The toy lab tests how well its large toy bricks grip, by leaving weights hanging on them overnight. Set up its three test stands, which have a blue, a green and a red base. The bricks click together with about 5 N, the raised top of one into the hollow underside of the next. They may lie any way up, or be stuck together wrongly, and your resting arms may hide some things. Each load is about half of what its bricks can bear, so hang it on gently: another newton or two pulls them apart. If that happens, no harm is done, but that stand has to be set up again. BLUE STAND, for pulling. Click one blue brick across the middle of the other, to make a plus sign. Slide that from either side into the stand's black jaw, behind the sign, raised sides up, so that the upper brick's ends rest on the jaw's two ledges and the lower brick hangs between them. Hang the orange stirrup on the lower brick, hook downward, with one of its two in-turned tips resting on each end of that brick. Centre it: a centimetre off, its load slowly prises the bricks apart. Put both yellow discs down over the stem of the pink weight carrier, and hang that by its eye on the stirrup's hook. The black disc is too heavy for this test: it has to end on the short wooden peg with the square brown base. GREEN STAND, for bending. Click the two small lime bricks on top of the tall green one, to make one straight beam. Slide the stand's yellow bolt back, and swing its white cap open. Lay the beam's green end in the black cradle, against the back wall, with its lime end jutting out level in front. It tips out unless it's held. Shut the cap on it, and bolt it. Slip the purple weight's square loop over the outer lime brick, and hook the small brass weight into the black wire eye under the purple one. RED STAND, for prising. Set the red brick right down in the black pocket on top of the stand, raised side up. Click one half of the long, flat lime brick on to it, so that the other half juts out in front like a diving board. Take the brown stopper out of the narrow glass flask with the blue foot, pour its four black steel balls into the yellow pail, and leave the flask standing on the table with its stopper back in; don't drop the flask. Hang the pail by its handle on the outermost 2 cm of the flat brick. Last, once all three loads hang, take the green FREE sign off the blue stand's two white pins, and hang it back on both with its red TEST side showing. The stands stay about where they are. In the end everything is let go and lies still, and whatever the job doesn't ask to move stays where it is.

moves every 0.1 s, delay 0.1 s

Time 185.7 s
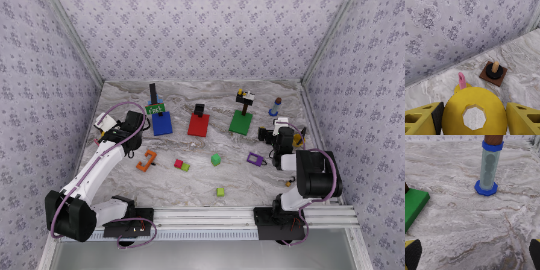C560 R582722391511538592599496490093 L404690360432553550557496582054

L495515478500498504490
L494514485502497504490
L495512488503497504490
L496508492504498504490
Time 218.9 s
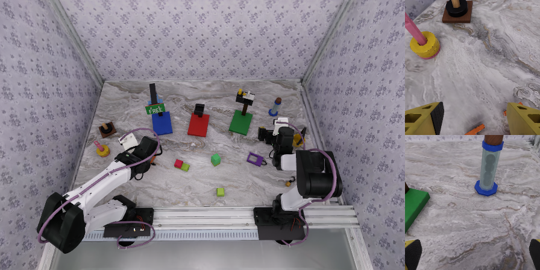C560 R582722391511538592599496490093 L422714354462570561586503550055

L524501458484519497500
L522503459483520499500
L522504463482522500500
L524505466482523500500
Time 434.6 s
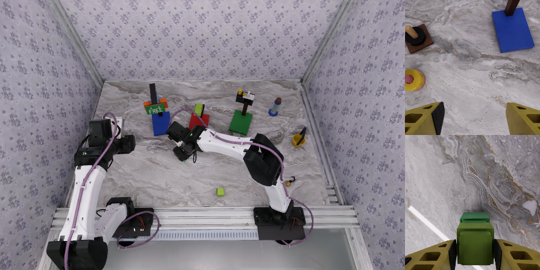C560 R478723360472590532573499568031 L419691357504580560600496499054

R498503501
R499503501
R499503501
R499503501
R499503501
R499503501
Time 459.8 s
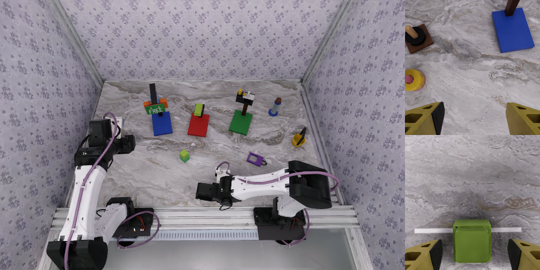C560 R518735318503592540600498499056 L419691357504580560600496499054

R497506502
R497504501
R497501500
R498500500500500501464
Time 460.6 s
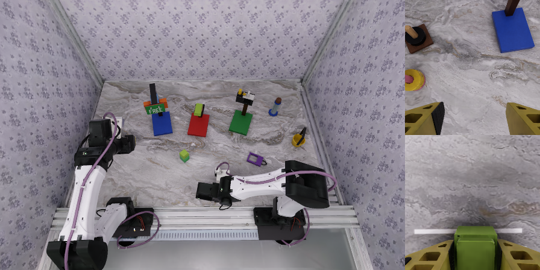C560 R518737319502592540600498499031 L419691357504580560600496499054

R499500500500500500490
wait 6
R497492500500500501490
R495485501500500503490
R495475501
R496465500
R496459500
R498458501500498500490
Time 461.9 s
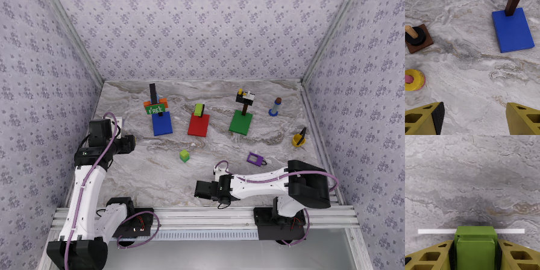C560 R515731319499591541600502499031 L419691357504580560600496499054

R496468499496495497490
R493477498493493495490
R485479502492489496490
R479480505492486496490
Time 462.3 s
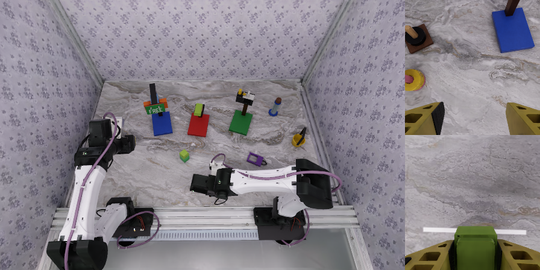C560 R510723322498592540600501504031 L419691357504580560600496499054

R475478509492484497490
R472475510493483498490
R483482504494486498490
R484482504494486498490
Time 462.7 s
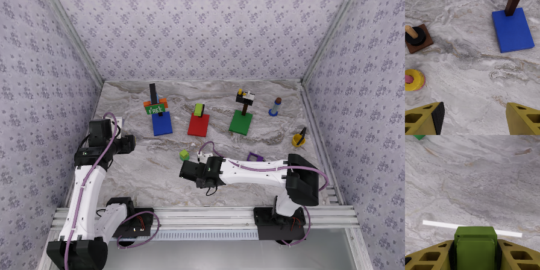C560 R501718328494593537599501515031 L419691357504580560600496499054

R483482507494485498490
R475477514495483500490
R473475517496481501490
R481481509496484500490
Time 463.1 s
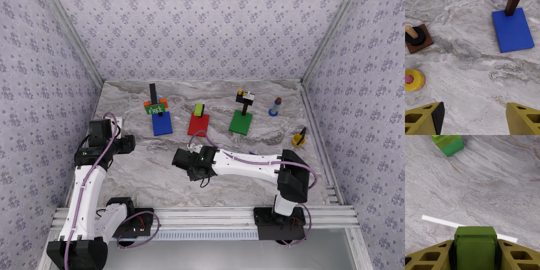C560 R494713334490593536596500527031 L419691357504580560600496499054

R482484511496483500490
R481486513495482499490
R478485519496481500490
R477485520497481502490
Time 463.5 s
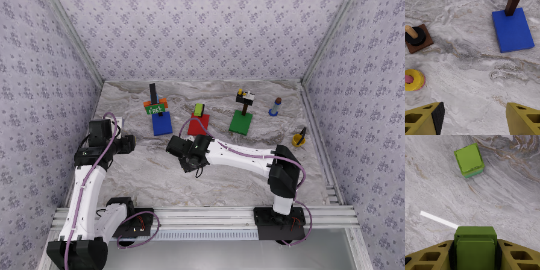C560 R486709343485593534591500542031 L419691357504580560600496499054

R477487520500482503490
R474489522502482505490
R478491514501486505490
R479495516501487505490
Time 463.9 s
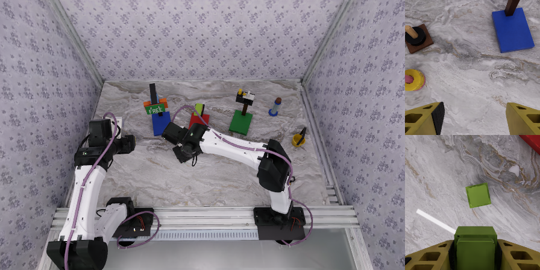C560 R482708352481592534584498554031 L419691357504580560600496499054

R478496519503487506490
R478495516502489507490
R484498508500492505490
R489500499498495504490
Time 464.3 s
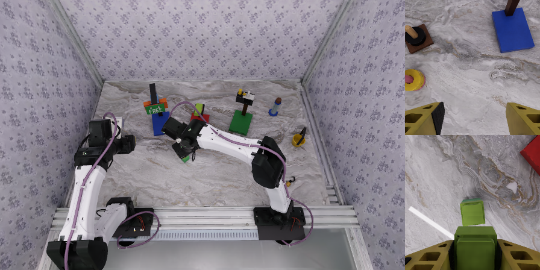C560 R481711357481592534579495561031 L419691357504580560600496499054

R489497495498496505490
R487498500499496506490
R486501503500495506490
R486503505500495506490
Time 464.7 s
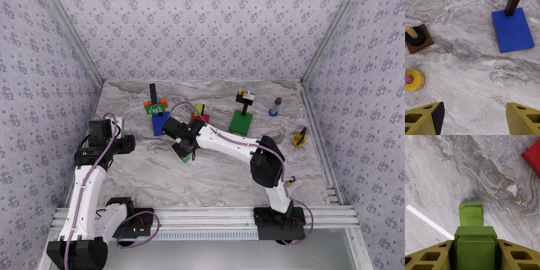C560 R480711358480592534578494563031 L419691357504580560600496499054

R488503503499496506490
R490505500498497505490
R490506498498497505490
R490508497498497505490
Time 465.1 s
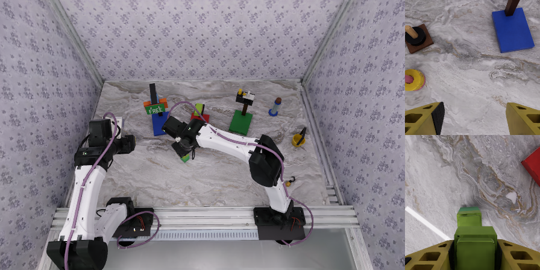C560 R479713360479591535577494564031 L419691357504580560600496499054

R490509497498498505490
R490507497498498505490
R490503497498498506490
R490501497498498506490
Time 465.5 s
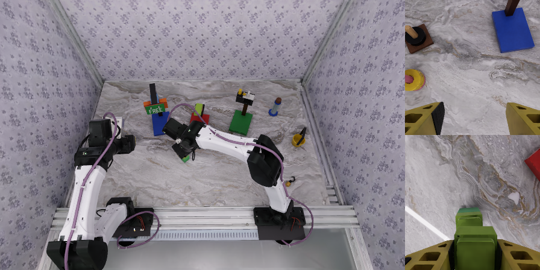C560 R480715359479591535576493564031 L419691357504580560600496499054

R490499497498498506490
R490497497498498506490
R491497496498498505490
R491497496497498505490
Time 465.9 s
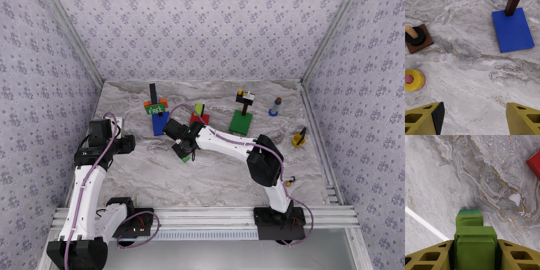C560 R479716360478591535576494564031 L419691357504580560600496499054

R493498497498499504490
R493498497498499504490
R494498498498499504490
R494498498498499504490
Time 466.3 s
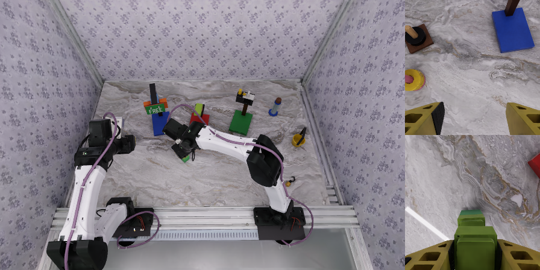C560 R479716360477591534576495565031 L419691357504580560600496499054

R494498498498499504490
R494498497499499503490
R494498497499499503490
R494498497499499503490
R494498496498499503490
R494498496498499504490
R494498496498499504490
R494498496498499503490
R494497497499499503490
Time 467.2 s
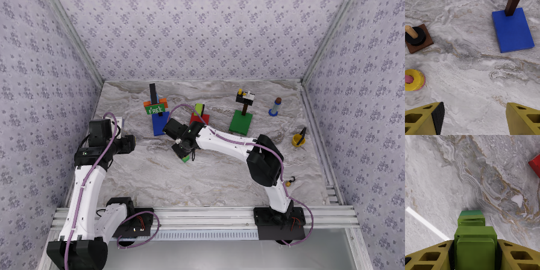C560 R479716360477591534576495565031 L419691357504580560600496499054

R494497497499499503490
R494497497499499503490
R494497496498499504490
R494497496498499504490
R494497496498499503490
R494497497499499503490
R494497497499499503490
R494497497498499503490
R494497496498499504490
R494497496498499504490
R494497497498499503490
R494497497499499503490
R494497497499499503490
R494497497499499503490
R494497496498499503490
R494497497498499504490
R494497496498499504490
R494497497498499503490
R494497497499499503490
R494497497499499503490
R494497497499499503490
R494497497498499504490
R494497496498499503490
R494497496498499503490
R494497497499499503490
R494497497499499503490
R494497497498499504490
R494497496498499504490
R494497496498499503490
R494497497499499503490
R494497497499499503490
R494497497498499503490
R494497496498499504490
R494497496498499504490
R494497497498499503490
R494497497499499503490
R494497497499499503490
R494497497499499503490
R494497497498499503490
R494497496498499504490
R494497496498499504490
R494497497498499503490
R494497497499499503490
R494497497499499503490
R494497497499499503490
R494497497498499504490
R494497496498499504490
R494497496498499503490
R494497497499499503490
R494497497499499503490
R494497497498499503490
R494497496498499504490
R494497497498499504490
R494497497499499503490
R494497497499499503490
R494497497499499503490
R495498497499499503490
R498499499500500501490
R500500500
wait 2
R498498500
R498497500
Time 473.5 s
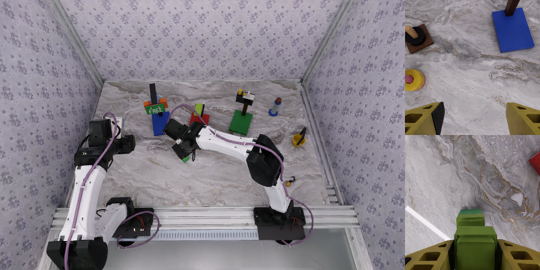C560 R479717359477591534576495565031 L419691357504580560600496499054

R498497500
R498497500
R498497500
R498497500
R498497500
R498497500
R498497500
R498497500
R498497500
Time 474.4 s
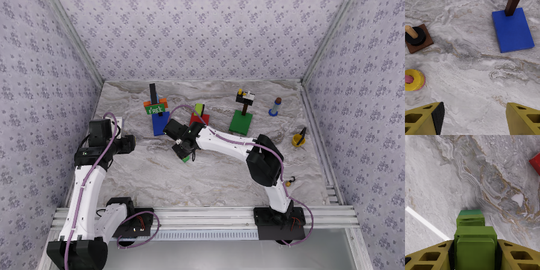C560 R479717360477591534576495565031 L419691357504580560600496499054

R498497500
R498497500
R498497500
R499497500
R499497500
R499497500
R499497500
R499497500
R499497500
R499497500
R499497500
R499497499
R499497499
R499497499
R499497499
R499497499
R499497499
R499498499
R499497500
R499498500
R499497500
R499498500
R499497500
R499497500
R499497500
R499498500
R499498500
R500498500
R499497500
R499498500
R499498500
R499497500
R499498500
R499501500500499500490
R498503500499498501490
R498504500
R497507500498498502490
R498510499498497502490
R499511499498497501490
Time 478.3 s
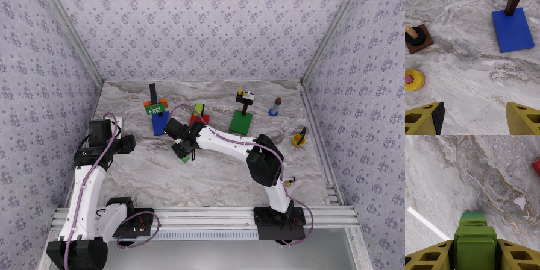C560 R478717360475591533575497566031 L419691357504580560600496499054

R500509498
R499505499
R500505499
R501506499
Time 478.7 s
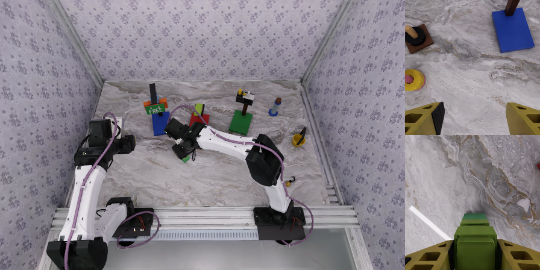C560 R478718360473591532574498567031 L419691357504580560600496499054

R501506499
R501506499
R501506499
R501506499
R501506499
R501506499
R501506499
R502506499
R502505499
R501504499
R501503500
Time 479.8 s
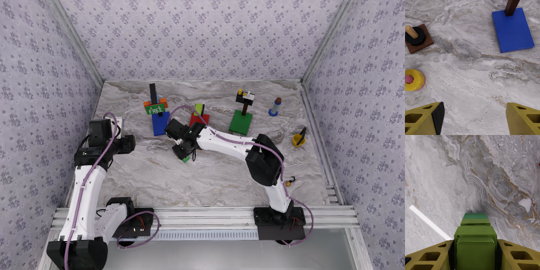C560 R478719360473591532574498567031 L419691357504580560600496499054

R500503500
R501503500
R501503500
R501503500
R501503500
R501503500
R500502500
R500502500
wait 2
R500503500
R500505500
R500507500
R501508499
R501508499
R500508500
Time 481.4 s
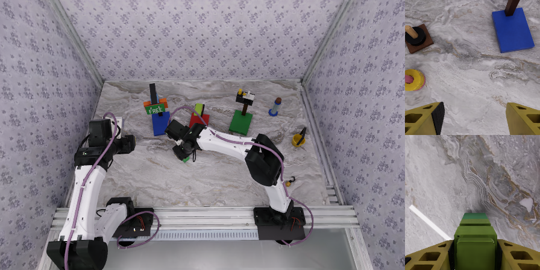C560 R478720359473591531574498568031 L419691357504580560600496499054

R499505500
R499503500
R500503500
R500504500
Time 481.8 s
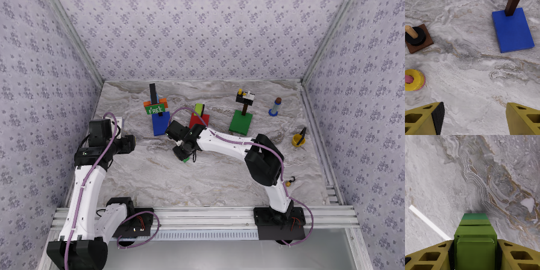C560 R478721359473591532574498568031 L419691357504580560600496499054

R500503500
R500503500
R500503500
R500504500
R500503500
R500503500
R500503500
R500503500
R500503500
R500503500
R500503500
R500503500
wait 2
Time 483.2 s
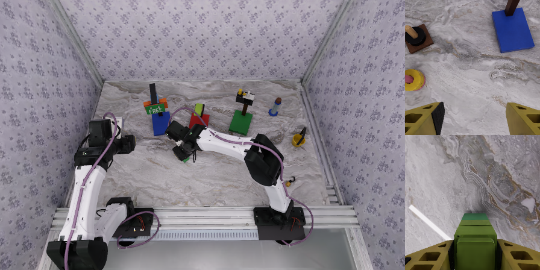C560 R478721359473591532574498568031 L419691357504580560600496499054

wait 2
R500503500
R500504499
R500505499
R500506499
R506515495496500497490
R512523491494500494490
R512522491494500493490
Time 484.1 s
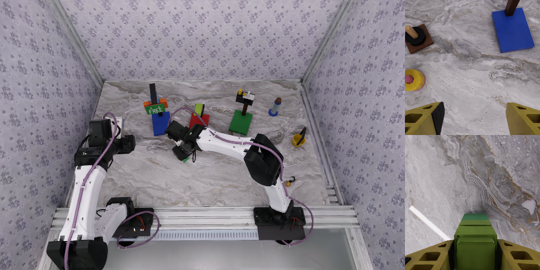C560 R478722360472591531574499568031 L419691357504580560600496499054

R516527488493500491490
R519529486492500489490
R522533484491500488490
R522533484491500488490
R523536483490500487490
R525538481490500486490
R526540480489500485490
R528542479488500484490
R530544478488500484490
R531546477487500483490
R532547476487500482490
R532546476487500483490
R532546476487500483490
R532546476487500483490
R532546476487500483490
R532546476487500482490
R532546476487500482490
R532546476487500483490
R532546476487500483490
R524535482490500487490
R516523488494500491490
R508512494497500495490
R501501500500500500490
R502502499499500499526
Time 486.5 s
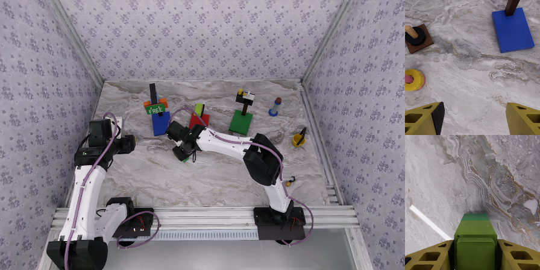C560 R478723360472591531574499568031 L419691357504580560600496499054

R502503498499500499526
R502502498499500499517
R502500498
R502499498
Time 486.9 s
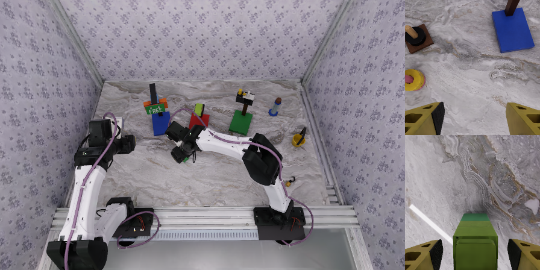C560 R478724360473591530574499568055 L419691357504580560600496499054

R502499499
R502499499
R502499499
R502499499
R502499499
R502499499
R502499498
R502499499
R502499499
R502499498
R502499498
R502499499
R502499498
R502499498
R502499498
R502499498
R502499499
R502499499
R502499498
R502499498
R502499499
R501499499
R501499499
R501499499
R501499499
R501499499
R501499499
R501499499
R497485495501499501500
R493471491502497504500
R497458487503497504500
R501445486503498504500
R509439497506501504472
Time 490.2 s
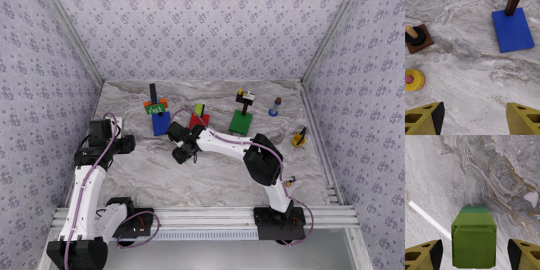C560 R480722358475592529573499568056 L419691357504580560600496499054

R517441510509506503473
R523456518510511503486
R525467524512516503500
R530469530513519504500
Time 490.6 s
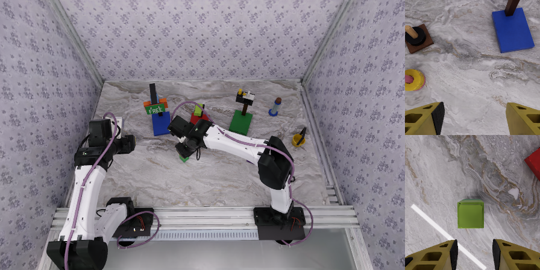C560 R484708359473590535576497565029 L419691357504580560600496499054

R534469531515520504500
R529468529515518505500
R528465530516519506500
R528463531517519507500
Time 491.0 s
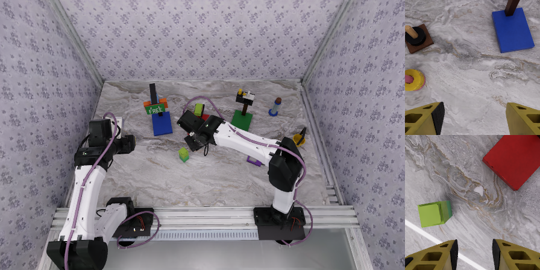C560 R493704364480587544584493553029 L419691357504580560600496499054

R525466528516518506500
R527465530518519506500
R529464532519520507500
R525468528517517507500
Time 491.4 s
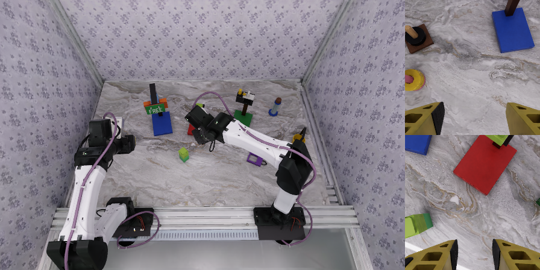C560 R503698371487582556592489538029 L419691357504580560600496499054

R527465532518519507500
R527464534520520507500
R522468529518517507500
R525467531519519507500
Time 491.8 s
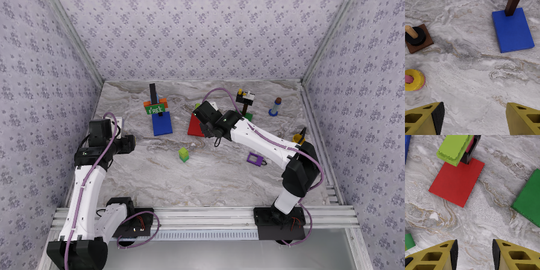C560 R511694378495575566597488522029 L419691357504580560600496499054

R527464534520520507500
R523467530518518507500
R522469536519519506500
R520471541519520506500
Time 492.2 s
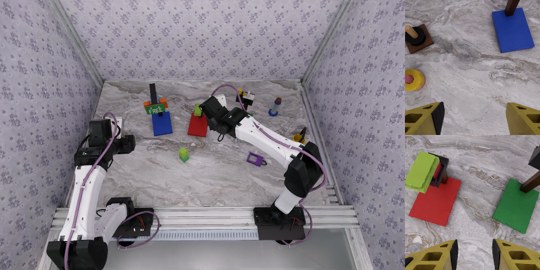C560 R518691385503569573599488507029 L419691357504580560600496499054

R516473537518517506500
R519473540519519505500
R521472542520520505500
R517473536518517505500
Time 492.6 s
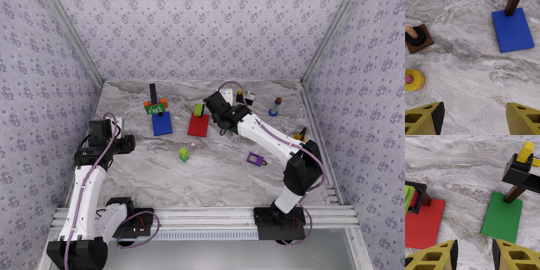C560 R524689392512562577599489494029 L419691357504580560600496499054

R523472537519519505500
R524472535520519505500
R521473532519518505500
R520476531518516504500
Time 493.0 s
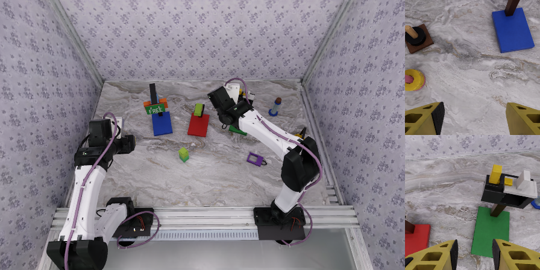C560 R532687401525554580597491477029 L419691357504580560600496499054

R517478528516514504500
R516479527516513504500
R513480523514512504500
R507482521513508504500
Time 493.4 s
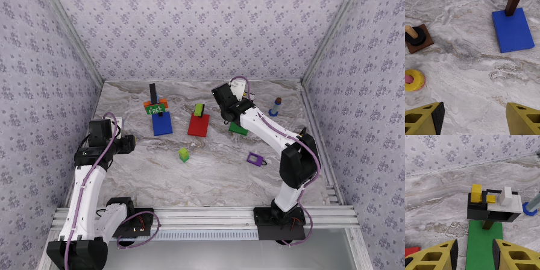C560 R537687406532550581594493468029 L419691357504580560600496499054

R503484520511505503500
R501485520510504503500
R501488519508503502500
R499489519508501502500
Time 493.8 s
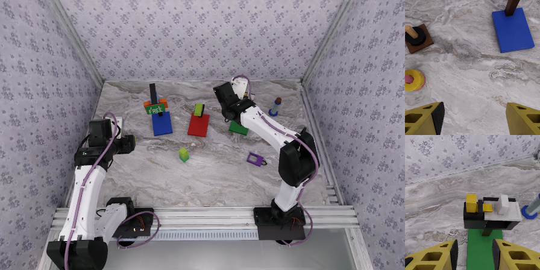C560 R538688409533549581594494465029 L419691357504580560600496499054

R498488519508500503500
R497487518508500503500
R496487515507500503500
R495488513506500502500
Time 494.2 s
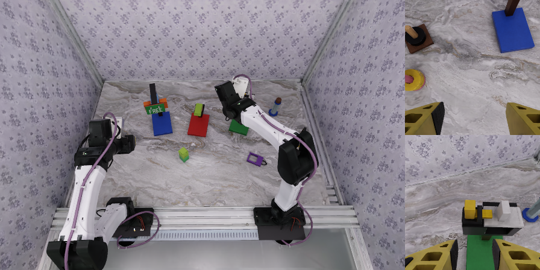C560 R539688411533548581594495465029 L419691357504580560600496499054

R495487512507500503500
R495486512507501503500
R496486512507501503500
R496486511507501503500
R496485511507501503500
R496485511507501503500
R496485511507501503500
R496485511507501503500
R496485511507501503500
